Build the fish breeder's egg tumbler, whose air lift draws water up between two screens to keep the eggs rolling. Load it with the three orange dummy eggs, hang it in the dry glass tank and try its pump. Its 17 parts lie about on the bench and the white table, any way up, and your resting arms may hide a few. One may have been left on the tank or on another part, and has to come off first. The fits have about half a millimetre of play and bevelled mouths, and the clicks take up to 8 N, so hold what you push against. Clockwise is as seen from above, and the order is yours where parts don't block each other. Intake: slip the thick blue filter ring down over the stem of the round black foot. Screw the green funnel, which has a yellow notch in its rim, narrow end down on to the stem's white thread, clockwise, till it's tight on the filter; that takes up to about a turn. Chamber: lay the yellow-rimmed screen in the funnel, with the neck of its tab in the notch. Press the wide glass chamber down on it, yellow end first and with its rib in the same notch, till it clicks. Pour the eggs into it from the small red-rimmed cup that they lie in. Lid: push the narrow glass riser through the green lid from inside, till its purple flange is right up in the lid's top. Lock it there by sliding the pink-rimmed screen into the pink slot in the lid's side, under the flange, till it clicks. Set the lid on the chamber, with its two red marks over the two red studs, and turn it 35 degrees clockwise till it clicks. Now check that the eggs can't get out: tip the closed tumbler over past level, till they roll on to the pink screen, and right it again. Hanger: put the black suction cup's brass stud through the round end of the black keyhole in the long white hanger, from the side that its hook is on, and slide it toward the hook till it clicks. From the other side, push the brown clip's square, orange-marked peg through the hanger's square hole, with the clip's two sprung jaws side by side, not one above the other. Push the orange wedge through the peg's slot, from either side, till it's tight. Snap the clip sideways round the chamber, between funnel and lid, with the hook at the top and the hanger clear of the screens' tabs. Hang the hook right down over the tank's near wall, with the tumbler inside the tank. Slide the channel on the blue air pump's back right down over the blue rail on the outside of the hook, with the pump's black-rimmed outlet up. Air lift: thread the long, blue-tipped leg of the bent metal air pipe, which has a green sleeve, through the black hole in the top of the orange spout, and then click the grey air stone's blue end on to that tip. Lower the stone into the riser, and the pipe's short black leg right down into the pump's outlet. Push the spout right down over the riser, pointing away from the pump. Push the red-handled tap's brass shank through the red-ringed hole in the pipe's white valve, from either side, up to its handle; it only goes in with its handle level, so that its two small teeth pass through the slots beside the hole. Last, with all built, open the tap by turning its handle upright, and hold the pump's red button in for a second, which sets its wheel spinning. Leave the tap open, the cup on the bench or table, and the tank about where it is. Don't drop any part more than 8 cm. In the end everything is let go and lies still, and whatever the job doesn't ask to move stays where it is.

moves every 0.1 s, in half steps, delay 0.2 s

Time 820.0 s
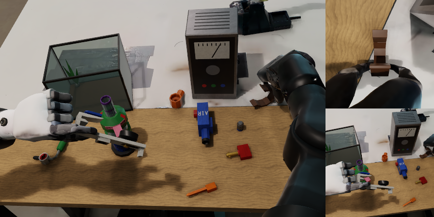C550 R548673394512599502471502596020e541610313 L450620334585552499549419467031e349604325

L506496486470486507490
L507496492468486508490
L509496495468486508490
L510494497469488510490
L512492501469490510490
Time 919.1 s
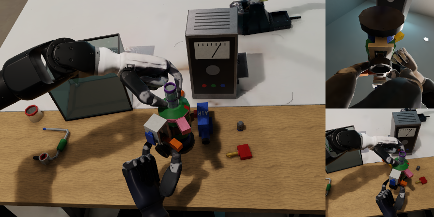C550 R480647344552448568420498560032e515665257 L485624354553547429580502561022e389609343

L498504501
L500504500
hold
hold
hold
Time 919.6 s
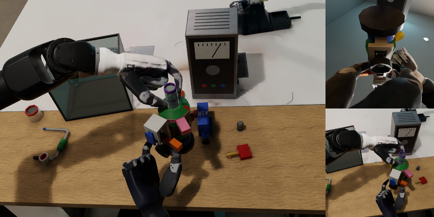C550 R480647344552448568420498560032e515665257 L485624354553547429579502561022e389609343

hold
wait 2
R500502500498502501514
R500500500498502501514
R500500500498500501510
hold
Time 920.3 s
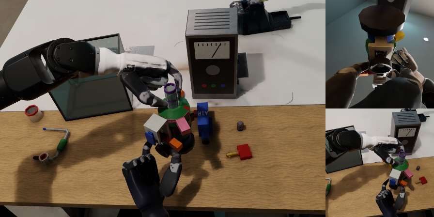C550 R481647344552448567420498560034e515665257 L485625354552547429580503560022e389609343

R497506499 L502492504
R497504499 L502490504
L502492504
L501494502
L501496502
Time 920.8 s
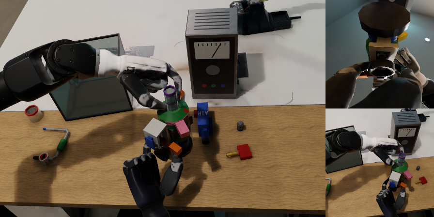C550 R481647344553448567420497561035e515665257 L484625354552547428580504560022e389609343

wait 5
R495502494
R491502487
R487502480
R483502477
R485502481
R489500483
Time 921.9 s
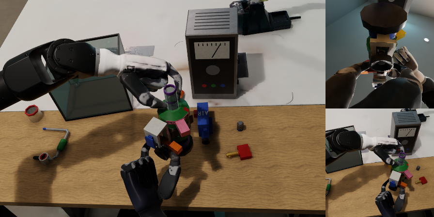C550 R479648342552448568420498560035e514665255 L485625354552547429580503560022e389609343

R490500485
R490500485e500500500
R490500485e500500500
R492498489
R497498495
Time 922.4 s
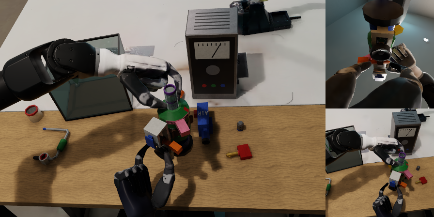C550 R476648338552449568420498560035e513666253 L485625354552547429580503560022e389609343

R498498496
hold
hold
hold
hold
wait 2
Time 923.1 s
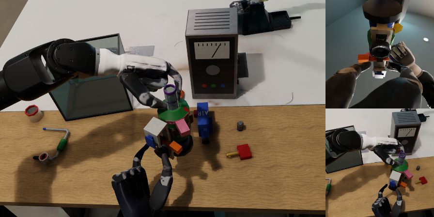C550 R476648338552448568420498560036e513666253 L485625354552547429580503560022e389609343

L506496503
L511490508
L509474522500498500490
L506460533499496503490
L489446553501490502490e500442513
L473438569501484502490e488434511
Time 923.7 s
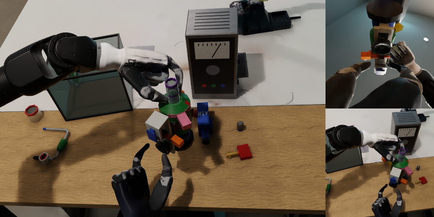C550 R476648338552448568420498560036e513666253 L486621358553547430578504562022e390605344

L459446572503482505490
L454456567503482505490
L457464556500484504490
L457466552499484503490
L455466553500484500490
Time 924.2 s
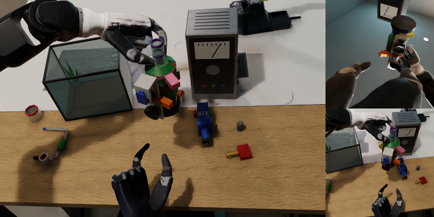C550 R476648338552448568420498560036e513666253 L478610373561549438569505572022e388594345

L455468553500484500490
L451470553499484503490e478460496
L448470552499484503490e478458496
L449472549503484501490
L446474549502484499490
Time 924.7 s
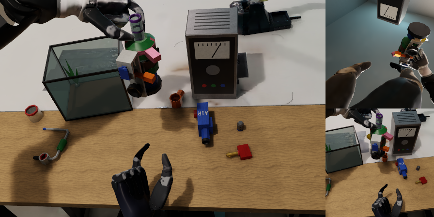C550 R476648338552448568420498560036e513666253 L469603384568549445560506580022e384588345

L444478548500484500490
L445476545500484500490
L442476544500484500490
L437480544500484500490
L434482546502482499490
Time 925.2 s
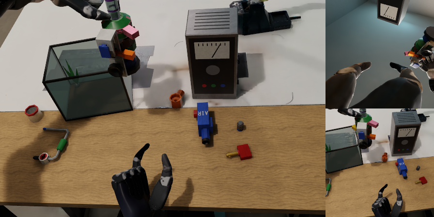C550 R476648338552448568420498560036e513666253 L457598395575549455549505587022e379584344

L455488530500488500490e483480493
L453490527500488500490e482482491
L444490532502484499490
L431488541501482497490
L446494531499486498490
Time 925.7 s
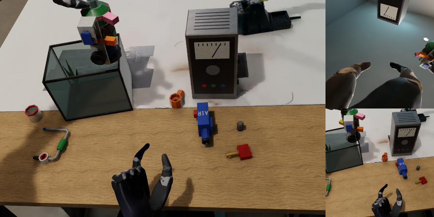C550 R476648338552448568420498560036e513666253 L445595403580549464539504592022e376581342

L455502522499488498490
L459504517499490498490
L456508519499488498490
L457506518499490498490
L465506514499492498490
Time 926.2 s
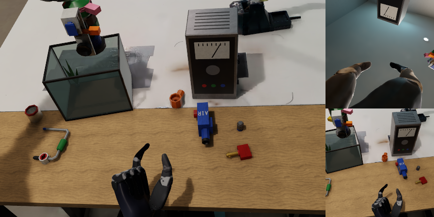C550 R476648338552448568420498560036e513666253 L435594409584547473530502595022e372581341

L473504509497494499490
L479506507
L479506507499496498490
L479506507
L480508508499494498490
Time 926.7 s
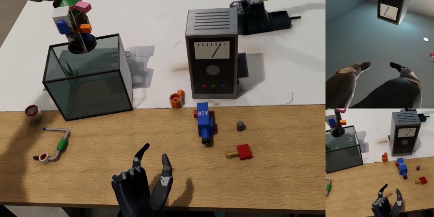C550 R476648338552448568420498560036e513666253 L430595412585547476526502597022e370581340

L479506507497494499490
L484506504
L489504501
L494504501
L494502501
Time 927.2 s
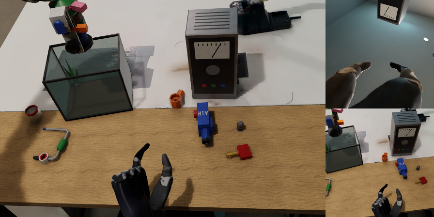C550 R476648338552448568420498560036e513666253 L428595413586546478524502597022e369582340

L494504501
L494504501
L494502501
L496502500
hold
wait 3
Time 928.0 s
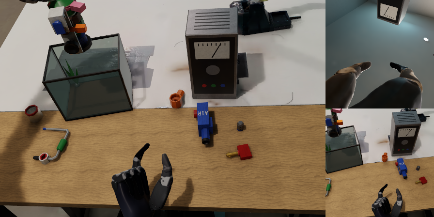C550 R476648338552448568420498560036e513666252 L427596413586546479523502597022e369582340

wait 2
R508494503
R516486505500502500500
R538472512498504501500
R553460519496506500500
R568448523497506499500
R573442523498504501500
R577436525
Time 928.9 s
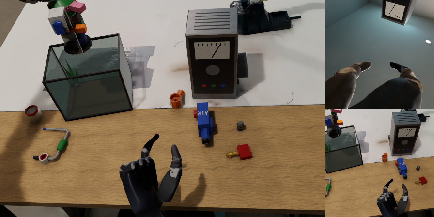C550 R484641340555451567422499563036e518665253 L427596413586546479523503597022e369582340

R574434524
R575432526
R575432526505498497500
R568436523507496496500e545484512
R563442521507494496500e536486508
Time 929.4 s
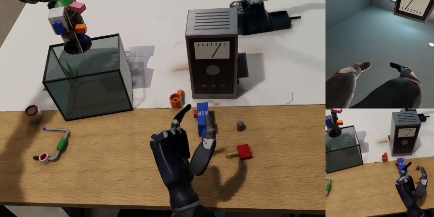C550 R502626346556452567423498563036e530662255 L427596413586546479523503597022e369582340

R546460514506496499500
R530472509
R512484505
R504490503e496502500
R499494503e493504499
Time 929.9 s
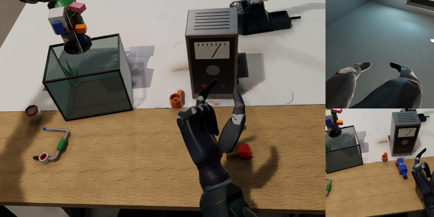C550 R512618350554449567421498562036e537659257 L427596413586546479523503597022e369582340

hold
hold
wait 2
L499512498
L500526496503500501490
L499546494504498500490
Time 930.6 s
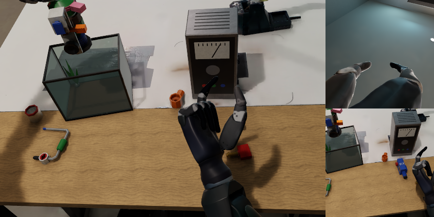C550 R512617350553448567421498561036e537659257 L427596413586546479523503597022e368583340

L500558491506498499490
L499564489
L497558490503500501490
L499542494
L501530493507500501490
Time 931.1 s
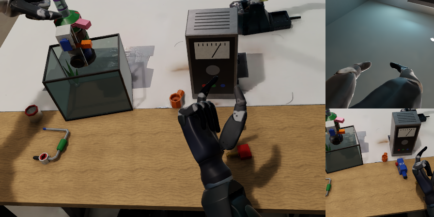C550 R512617350553448567421497561036e537659257 L426609411587546481521500598022e365589338

L501522493509500500490
L501520493509500500490
L500518496507500501490
L500514496505500502490
L502510495507502501490
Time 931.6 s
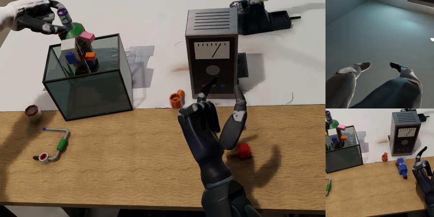C550 R512617350553448567421497561036e537659257 L426615410587547484521496598022e362594336

L502510495507502501490
L502512495507500501490
L501508497507500501490
hold
L503496501
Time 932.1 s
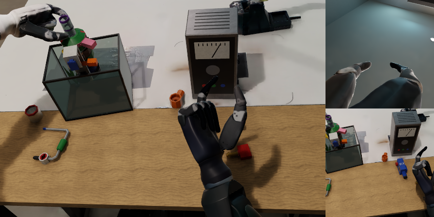C550 R512617350553448567421497561036e537659257 L426619408586548485521493597022e361596335

L503494501
L503494501
L500494500
L500498500
hold
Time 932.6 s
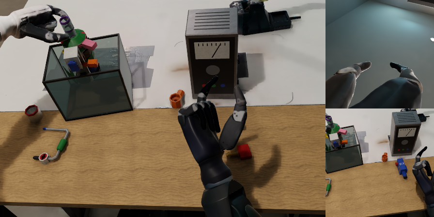C550 R512617350553448567421497561036e537659257 L426618408586549485521491597022e360596335

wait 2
L502502499
L501504497
L501510497502500499490
L500514496504500498490
L500512496
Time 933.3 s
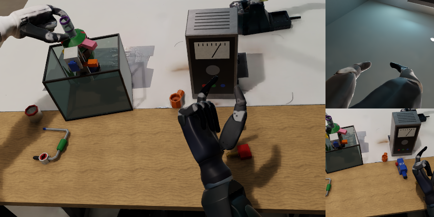C550 R512617350553448567421497561036e537659257 L427619408586548486522490597022e360597335

L500512496
L501508497503498501490
L499504498
L499504498
L497502499
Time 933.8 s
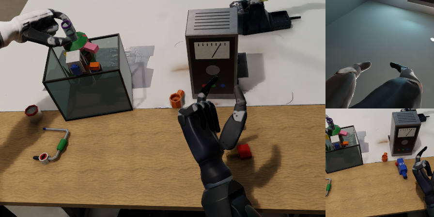C550 R512617350553448567421497561036e537659257 L427621407587548487521488597022e359598334

L498502501
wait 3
L497502499
L498504496
L499508494
L500510491502498499490
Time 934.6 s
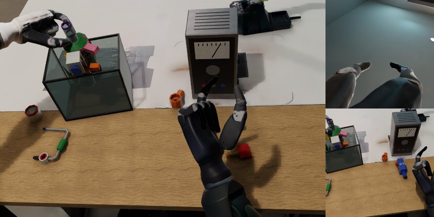C550 R512617350553448567421497561036e537659257 L427621407587548488521488597022e359599334

L502512495
L501514497497500499490
L502516499
L504516500
L506514499497504499490
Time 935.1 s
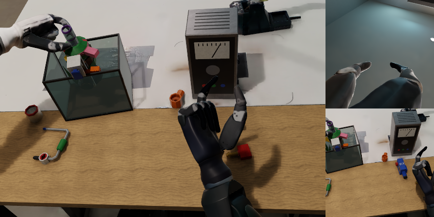C550 R512617350553448567421497561036e537659257 L426624406587548489519488597022e358600333

L508512498
L507506496
L507504496
L506504495
L506504495
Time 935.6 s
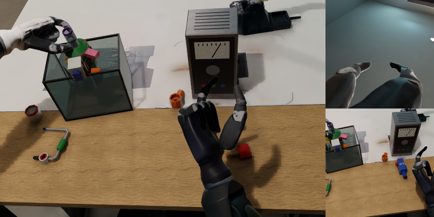C550 R512617350553448567421497561036e537659257 L426625407587548489519488597022e359601333

L506504495
L506502495
L505502497
L505502497
L502500499
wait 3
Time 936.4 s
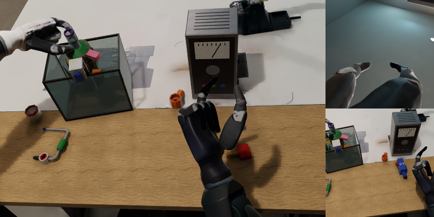C550 R512617350553448567421497561036e537659257 L427626406587548487520489597022e359601333

L501502502
L500504504497500499490
L499508507496500500490
L500508509495500498490
L501506511494500497490
L502502512494500497490
L503502510495500498490
L504504507
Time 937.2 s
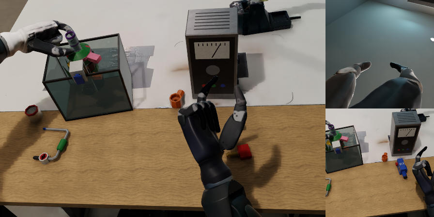C550 R512617350553448567421497561036e537659257 L426629408587547485521494598022e362602335

L505506504496500497490
L502508504495500498490
L501510502495500498490
L499510503496500497490
L499510503496500497490
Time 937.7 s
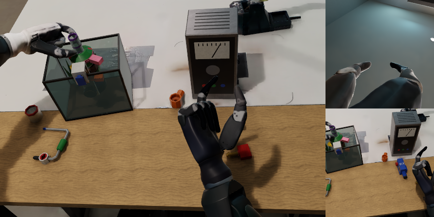C550 R512617350553448567421497561036e537659257 L427632409587546482521498598022e364603336

L500514500495500498490
L500516500495498498490
L500516500
L498514501496498497490
L498510501
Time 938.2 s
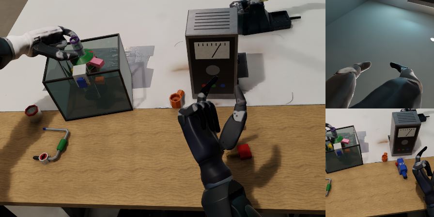C550 R512617350553448567421497561036e537659257 L427635409587546481521500598022e365605336

L498506501
L498504501
hold
hold
hold
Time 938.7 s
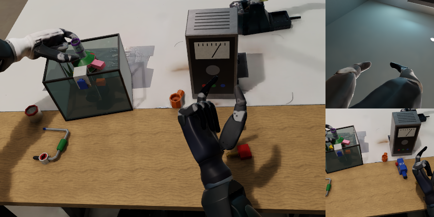C550 R512617350553448567421497561036e537659257 L427636409587545481521500598022e366605336

hold
hold
hold
hold
hold
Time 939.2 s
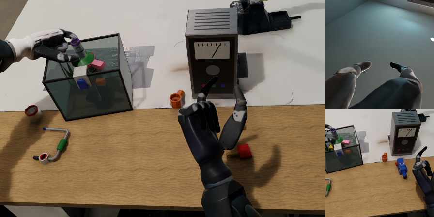C550 R512617350553448567421497561036e537659257 L427636409588544481521501598022e366606336

hold
hold
hold
hold
hold
